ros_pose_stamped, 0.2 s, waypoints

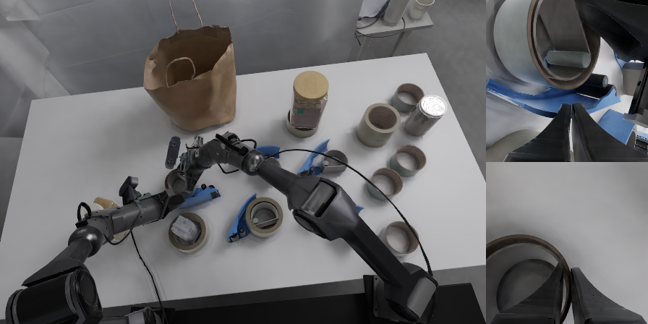R 396 198 51, 17 63 -76, 97 -24 1, 6. L 296 206 70, 40 -64 -66, 18 -65 74, 0. Camera 15 14 871, 42 1 -91, -11 -99 -6
right_pose: {position: {x: 0.3957, y: 0.1979, z: 0.0510}, orientation: {x: -0.738, y: -0.578, z: -0.277, w: 0.211}}
right_gripper: {position: 0.0058}
left_pose: {position: {x: 0.2959, y: 0.2058, z: 0.0701}, orientation: {x: 0.896, y: 0.166, z: 0.150, w: 0.384}}
left_gripper: {position: 0.0000}

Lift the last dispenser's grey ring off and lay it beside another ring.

right_pose: {position: {x: 0.3943, y: 0.1981, z: 0.0559}, orientation: {x: -0.740, y: -0.576, z: -0.270, w: 0.217}}
right_gripper: {position: 0.0000}
left_pose: {position: {x: 0.2901, y: 0.2105, z: 0.0583}, orientation: {x: 0.905, y: 0.169, z: 0.140, w: 0.366}}
